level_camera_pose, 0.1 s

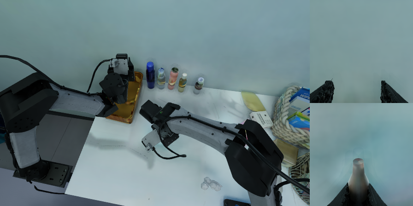R 43 696 229, 4 99 9, -59 -5 80, 17. L -136 517 507, -2 -3 100, 100 5 3, 51. Camera 710, 0 87 50, 100 0 0
R511674307504599509441495580017 L466629377498497600600505503051

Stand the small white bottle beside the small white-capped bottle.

R512669308497599514450486585000
